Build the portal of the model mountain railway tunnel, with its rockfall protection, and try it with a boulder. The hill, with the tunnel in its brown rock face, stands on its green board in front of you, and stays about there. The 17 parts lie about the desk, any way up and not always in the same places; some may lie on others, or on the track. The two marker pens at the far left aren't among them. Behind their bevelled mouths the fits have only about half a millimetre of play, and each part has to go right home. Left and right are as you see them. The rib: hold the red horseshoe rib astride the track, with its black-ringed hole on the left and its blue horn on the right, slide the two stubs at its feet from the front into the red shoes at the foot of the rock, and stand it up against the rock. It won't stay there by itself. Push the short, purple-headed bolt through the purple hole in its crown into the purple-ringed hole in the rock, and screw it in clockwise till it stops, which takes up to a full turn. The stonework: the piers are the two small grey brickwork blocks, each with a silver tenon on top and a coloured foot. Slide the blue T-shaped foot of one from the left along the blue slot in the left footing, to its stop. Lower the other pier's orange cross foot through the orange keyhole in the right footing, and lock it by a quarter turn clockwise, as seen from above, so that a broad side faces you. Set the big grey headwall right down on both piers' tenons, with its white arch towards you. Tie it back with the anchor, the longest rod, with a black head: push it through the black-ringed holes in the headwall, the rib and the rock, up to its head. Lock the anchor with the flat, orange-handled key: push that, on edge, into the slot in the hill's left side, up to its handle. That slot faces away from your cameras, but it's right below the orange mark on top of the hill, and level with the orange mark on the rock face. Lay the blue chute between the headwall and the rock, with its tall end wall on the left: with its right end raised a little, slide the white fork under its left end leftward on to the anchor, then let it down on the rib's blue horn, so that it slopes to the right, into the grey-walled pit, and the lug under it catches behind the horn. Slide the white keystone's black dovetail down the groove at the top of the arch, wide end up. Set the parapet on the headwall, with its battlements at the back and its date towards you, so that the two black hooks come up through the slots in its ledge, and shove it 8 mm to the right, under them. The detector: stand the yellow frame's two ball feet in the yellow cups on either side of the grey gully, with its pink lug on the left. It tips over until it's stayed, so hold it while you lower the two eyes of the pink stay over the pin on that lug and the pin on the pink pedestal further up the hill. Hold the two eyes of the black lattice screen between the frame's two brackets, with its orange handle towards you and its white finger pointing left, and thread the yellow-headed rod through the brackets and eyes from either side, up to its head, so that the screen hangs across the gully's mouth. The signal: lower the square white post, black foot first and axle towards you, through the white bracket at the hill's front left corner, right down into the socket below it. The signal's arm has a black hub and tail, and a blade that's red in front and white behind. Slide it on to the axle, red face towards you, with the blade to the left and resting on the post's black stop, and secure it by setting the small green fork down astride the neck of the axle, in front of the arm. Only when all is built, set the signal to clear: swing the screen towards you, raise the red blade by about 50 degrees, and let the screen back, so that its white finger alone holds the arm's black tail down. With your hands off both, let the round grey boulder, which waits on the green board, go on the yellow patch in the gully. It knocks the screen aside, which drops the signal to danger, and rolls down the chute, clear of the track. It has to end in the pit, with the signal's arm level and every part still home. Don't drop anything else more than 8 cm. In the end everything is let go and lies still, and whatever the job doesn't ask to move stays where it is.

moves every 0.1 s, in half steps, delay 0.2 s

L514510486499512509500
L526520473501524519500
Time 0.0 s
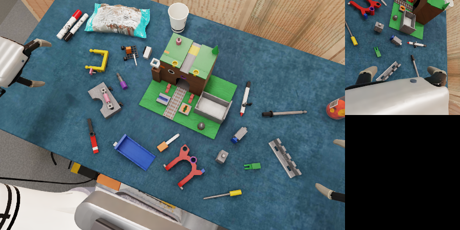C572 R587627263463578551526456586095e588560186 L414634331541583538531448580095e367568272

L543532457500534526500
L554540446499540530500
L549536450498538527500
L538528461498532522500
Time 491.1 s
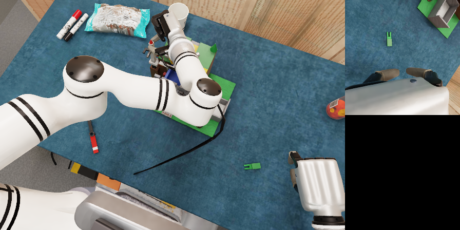C572 R574644263494593537487462592012e590573211 L484640350421561508523517596012e464587293

L500520494494498500493
L501520491493498499493
L501520491
L500520489
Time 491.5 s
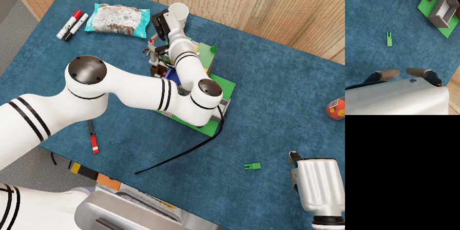C572 R574644263494593537487462592012e590573211 L484640350421560508522516596012e465586293

L500520489
L501520491
L501520491
L500520489
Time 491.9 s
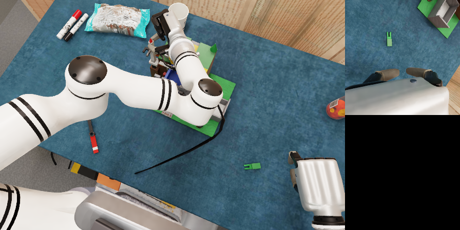C572 R574644263494593537487462592012e590573211 L484640351421561508522516596012e465586293

L500520489
L500520489
L500520489
L501520491
L501512491
L503504490
L503496490
L501490493
L501492497
L501494502
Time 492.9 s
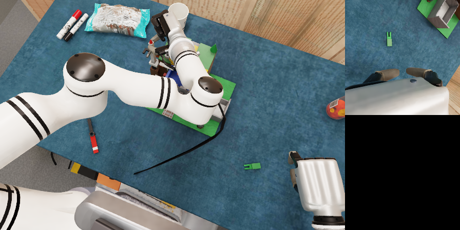C572 R574644263494593537487462592012e590573211 L485640349421562506522519596012e465585293

L499494503
L499494503
L500494504
L500494504
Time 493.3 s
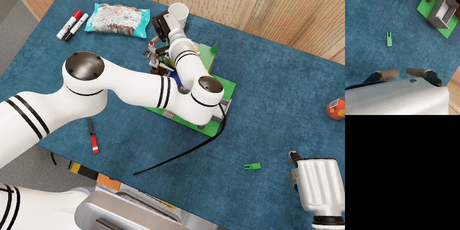C572 R574644263494593537487462592012e590573211 L485640349422562506522520595012e465585294

L499496503
L499496503
L499496503
L499496503
L499496503
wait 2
L500500500504500500493
L500500496509502501493
L501502491511502500493
L499508487509502501493
L500512489
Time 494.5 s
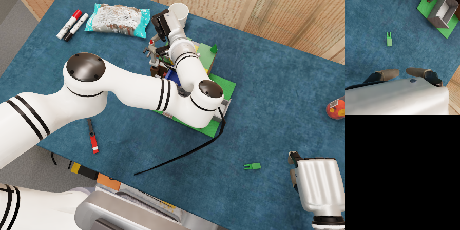C572 R574644263494593537487462592012e590573211 L485638349422561510523513596012e465585293

L499512492
L499512492
L499512492
L499512492
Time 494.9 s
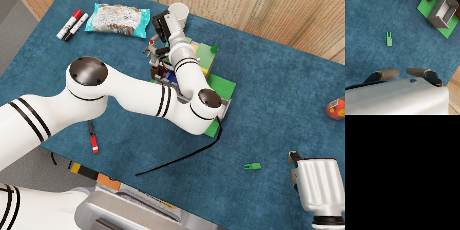C572 R574644263494593537487462592012e590573211 L485638348421560513524510597012e465586293

L499512492
L500510494
L500508494
L500506496
L500506496
L501504497
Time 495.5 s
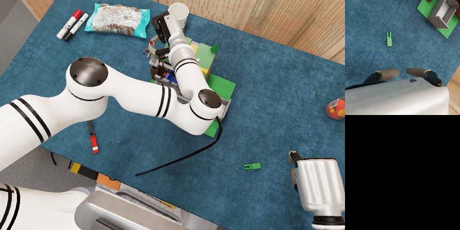C572 R574644263494593537487462592012e590573211 L485639348421561512524511597012e465587292

hold
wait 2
L500500500500500500514
L500500500500500500514
L500500500500500500510
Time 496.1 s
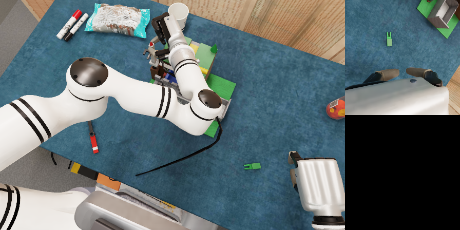C572 R574644263494593537487462592012e590573211 L485640348421561512524512596012e465587292

L501496504
L501496504
L501496502
L500496504
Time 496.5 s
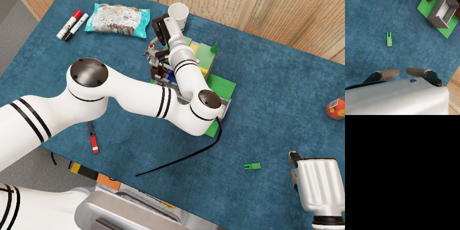C572 R574644263494593537487462592012e590573211 L485640347421561511523512596014e465587292

L500496504
L500496504
L499498503
L499498503
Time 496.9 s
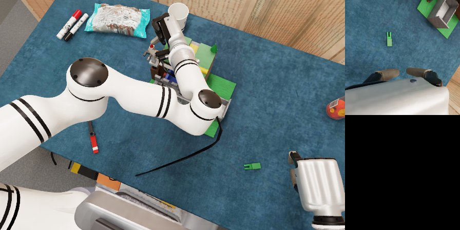C572 R574644263494593537487462592012e590573211 L485640348421561512524512596014e465587292

L499498503
L499498503
L499498503
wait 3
L498500501503500501508
L498500501503500501508
L499502498500500500506
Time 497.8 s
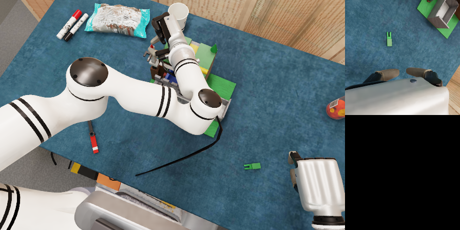C572 R574644263494593537487462592012e590573211 L485639348421560512523511597016e465587292

hold
hold
hold
L518486497
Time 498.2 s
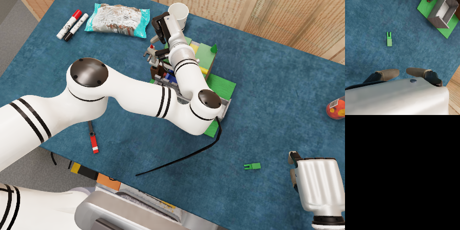C572 R574644263494593537487462592012e590573211 L485639348421560512524511597019e466586292

L535474495
L551462497498508490500
L551458499493514481500
L529458514490518465500
L506468526489520455500
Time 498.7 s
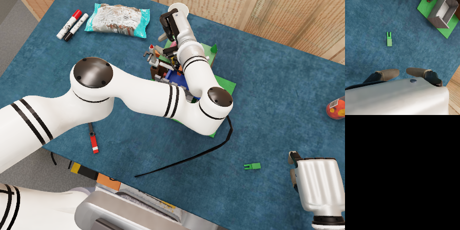C572 R574644263494593537487462592012e590573211 L494633347426566514529512595019e464583294

L483476533489518451500
L481480533491516450500
L474488532491516450500
L473492530493518449500
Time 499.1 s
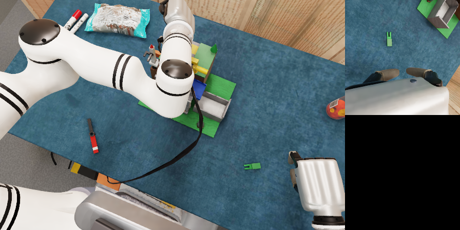C572 R574644263494593537487462592012e590573211 L494629351456588516546507589019e442580305

L465498525496518448500
L461500522498518447500e327556451
L454508514502520450500e332566414
L451512507503520449500
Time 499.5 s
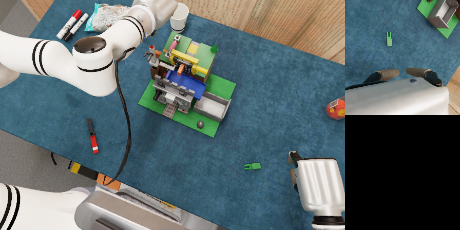C572 R574644263494593537487462592012e590573211 L488629356494599515557491582019e410587302

L438530484507524452500
L426540471514524454500
L420554446517524467500
L416562426523526478500
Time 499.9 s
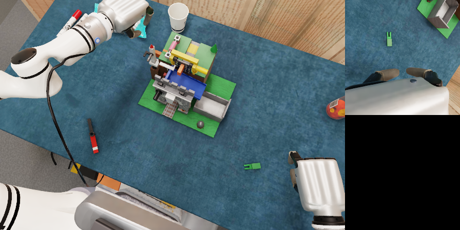C572 R574644263494593537487462592012e590573211 L476633355529594518561467572019e386600277

L421568409525526492500e508544348
L426566400525524503500
L439558402520518512500
L446556408521516520500
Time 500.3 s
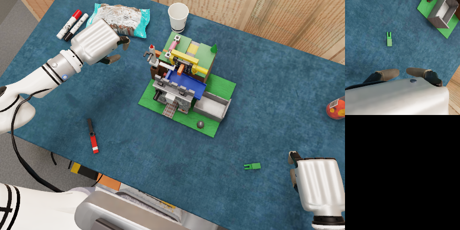C572 R574644263494593537487462592012e590573211 L459647340538589527570454555019e383610248

L449562404519516527500
L449562404517516532500e486472443
L451564405517514536500e487466445
L447566405513510538500
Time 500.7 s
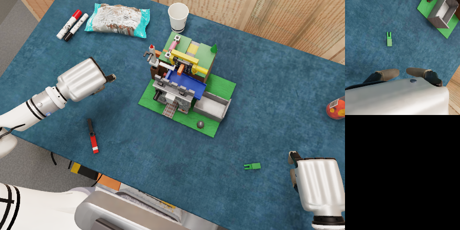C572 R574644263494593537487462592012e590573211 L448659321524590538583461539019e383607232

L451568403512508540500
L454566406513506544500
L463558424510502537500
L470552441507500529500
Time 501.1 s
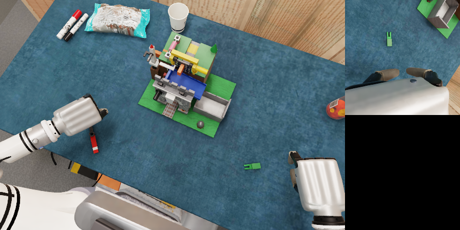C572 R574644263494593537487462592012e590573211 L437673302499588547594485531019e384602220

L484528470504500516500e509492479
L496510489e497494497
hold
hold
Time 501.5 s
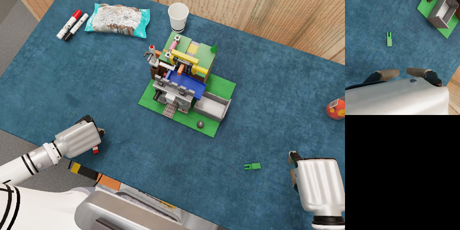C572 R574644263494593537487462592012e590573211 L433679295488586550595496531019e387600213

hold
L497516497502502506496
L492530497502502510500
L496524495500500506500
L500518504
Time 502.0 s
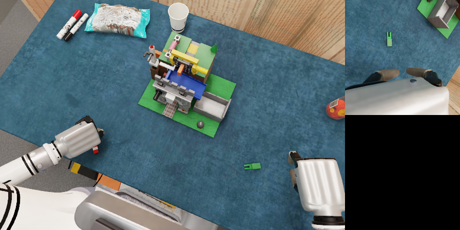C572 R574644263494593537487462592012e590573211 L432682295485585551595499530019e387601213

L499518509
L499516513
L501506508e491504514
L502506506e489502515
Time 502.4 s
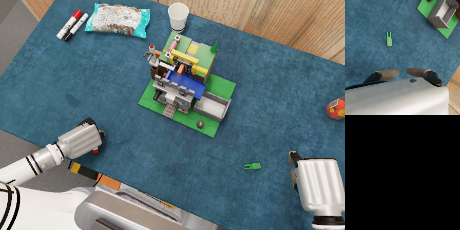C572 R574644263494593537487462592012e590573211 L431686296484585551595500530019e388603215

L500510504
L497512508
L499512509
L501510508
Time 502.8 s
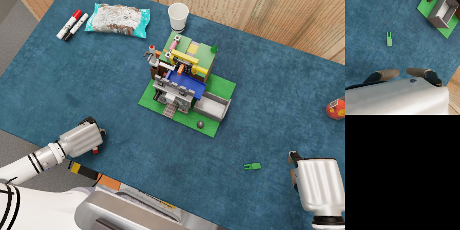C572 R574644263494593537487462592012e590573211 L431688297484585551595500530019e387604217

L502504506
hold
hold
hold
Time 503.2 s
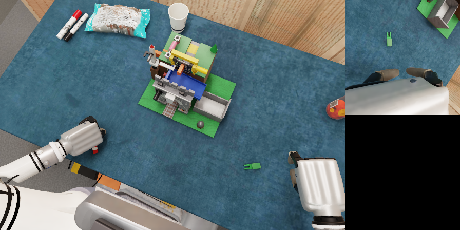C572 R574644263494593537487462592012e590573211 L431689298484585551595500530019e387605219

L500500500500500500481
L500500500500500500481
L500500500500500500495
L500500500500500500495
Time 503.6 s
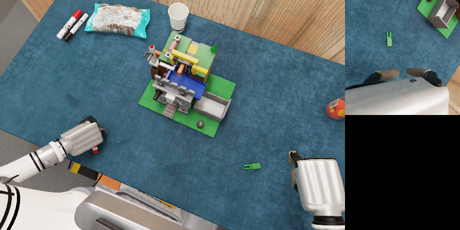C572 R574644263494593537487462592012e590573211 L431689298484585551595500530009e387604218

L500500500500500500495
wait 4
L500478500
L500456500
L483450526512500513495
L464454555521498526495
L454454579528494538495
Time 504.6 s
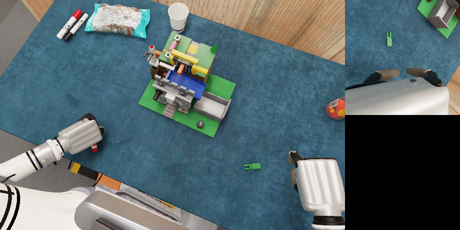C572 R574644263494593537487462592012e590573211 L431682300482582554595501530009e385602217

L449456587531494546495
L449458587531496546495e490502517
L452458586530496548495
L460462578526496550495
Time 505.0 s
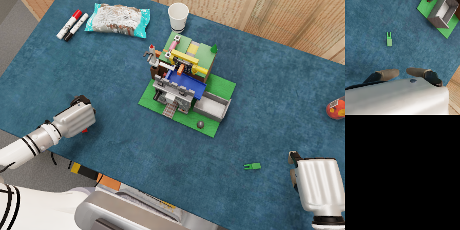C572 R574644263494593537487462592013e590573211 L421672318459560569591522536009e384601218

L465462574524498551495
L467460569523502551495
L470460566520502555495
L479460560516504556495
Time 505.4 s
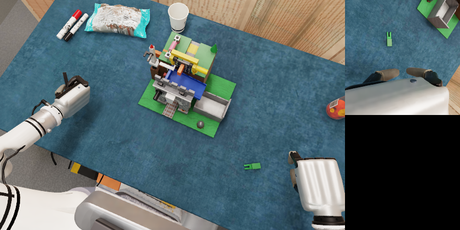C572 R574644263494593537487462592013e590573211 L414664333441529576578545543009e379601229

L484460556514504557495e468478614
L489466548509506555495e487484607
L497470542504506552495
L509470538497510553495
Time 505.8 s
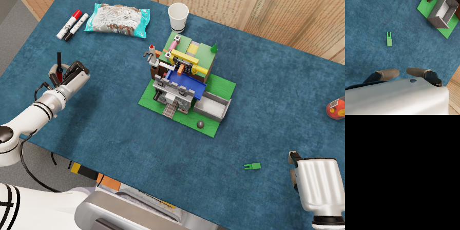C572 R574644263494593537487462592013e590573211 L411656345440495580556568547009e372597251

L518474534495514552495
L530478527492520551495
L537480522487522548495
L549484515486526545495
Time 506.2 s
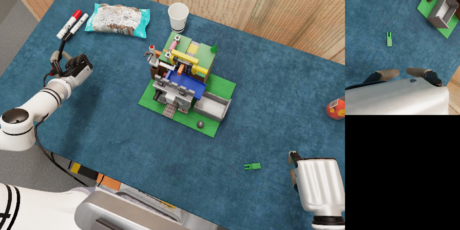C572 R574644263494593537487462592013e590573211 L415651352455476586530587540009e374592272

L555486513485530543495e532458575
L565490502481536538495
L569488496480538532495
L577488487481542529495
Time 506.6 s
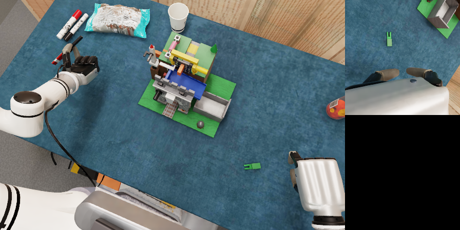C572 R574644263494593537487462592013e590573211 L427648355484477596509596525009e381583288

L581488481483544526495
L587488470483548522495
L587486465484550519495e531436529
L588484456486550514495e525440520
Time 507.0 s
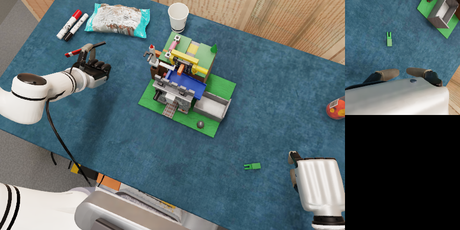C572 R574644263494593537487462592013e590573211 L445645351520489597496599512009e388570299

L588482452487550510495
L590482445488554509495
L587480442490552506495
L587484442493552503495
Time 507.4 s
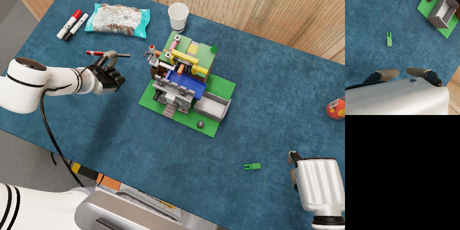C572 R574644263494593537487462592013e590573211 L464642341557501582489599506009e395557303

L587488444494552502495
L560510478496532501495
L537526511497514499495
L520542529
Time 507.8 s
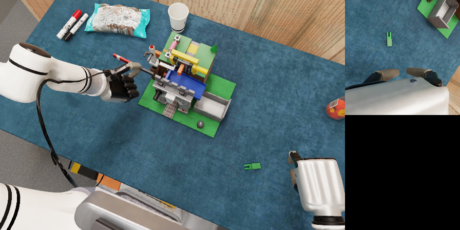C572 R574644263494593537487462592013e590573211 L481640331581505558489599506009e402550306

L520544533
L509528518
L503508501
hold
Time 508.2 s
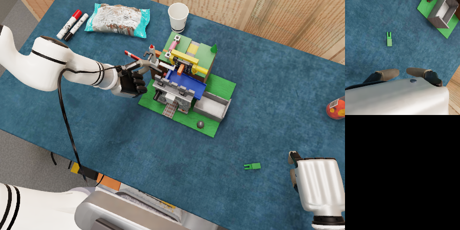C572 R574644263494593537487462592013e590573211 L484648337582505557489599506009e406553308

hold
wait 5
L503500501497496497495
L506500504496490495495
L506500510496492495495
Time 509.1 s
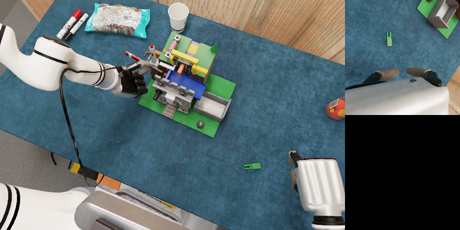C572 R574644263494593537487462592013e590573211 L484648337582506557490599505009e406554308

L506502510
L505502513
L504500509
L500500506
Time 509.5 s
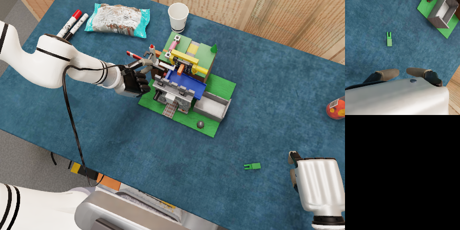C572 R574644263494593537487462592013e590573211 L486648339580505559492600502009e407554308

hold
hold
hold
hold
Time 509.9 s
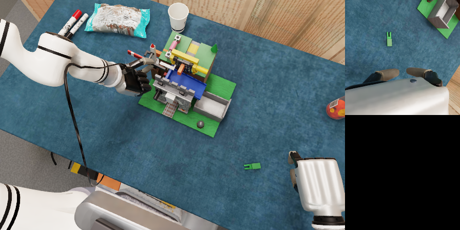C572 R574644263494593537487462592013e590573211 L486648339580505560492600502009e408554309

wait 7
L501502508501498502495
L504500511499496503495
L504500511
hold
hold
hold
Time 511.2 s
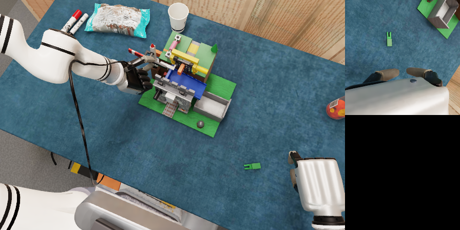C572 R574644263494593537487462592013e590573211 L486648341579506561491600502009e410553309

hold
L502500506
L504500509501498497495
L503500507
L505502507
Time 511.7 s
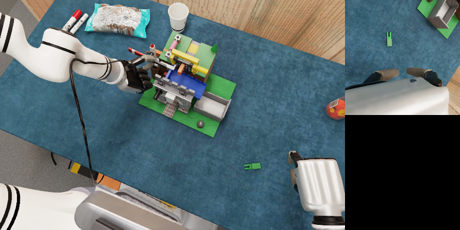C572 R574644263494593537487462592013e590573211 L487648342579506561491600502009e410553309

L504500511
L505500507
L505500507495500493495
L506498509492500486495
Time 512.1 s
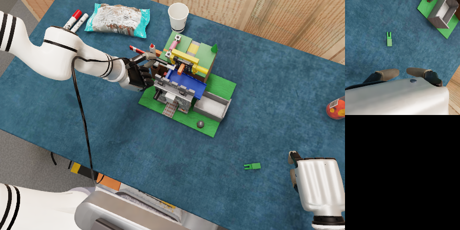C572 R574644263494593537487462592013e590573211 L488648343579505562492600502009e410553309

L500498506496498489495
hold
hold
hold
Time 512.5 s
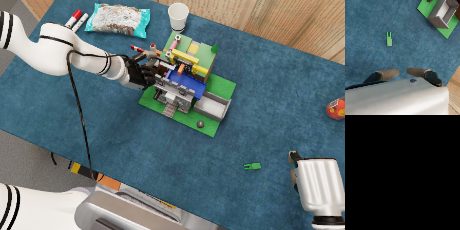C572 R574644263494593537487462592013e590573211 L488647344579502561498600500009e409553309

hold
R500500500500500500515 L500500500500500500518
R500500500500500500515 L500500500500500500518
R500500500500500500509 L500500500500500500508
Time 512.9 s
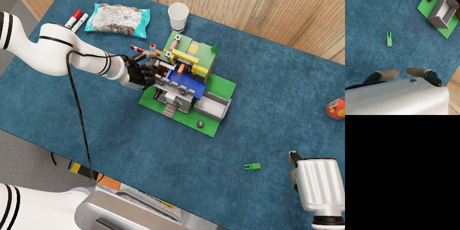C572 R574644263494593537487462592017e590573211 L488647344579502561498600499009e409553309

L500500500500500500505
hold
hold
hold
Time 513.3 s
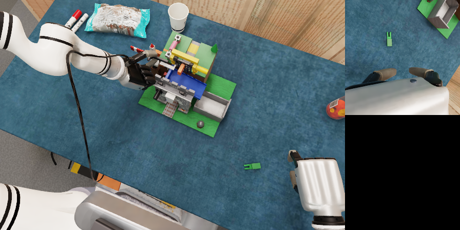C572 R574644263494593537487462592023e590573211 L488647344579502561498600500015e407554308

R498504501498500501500 L481500486
R498508501 L463500472
R497512503496500500500 L439502466
R497514503494500500500 L428500466
R497514503494500500500 L415502471507504506500
R499514503494500500500 L409504476513510512500
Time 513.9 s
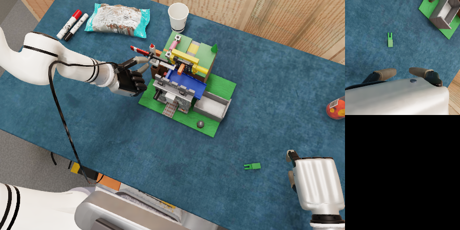C572 R574646264494593535487465593023e590573212 L478648337579502561498600499015e398554304

R497516503494500500500 L427504484526522522500
R497518503492500501500 L451502490535530529500
R495520504492500501500 L467498494538534530500
R495522504491500499500 L469500493536532531500
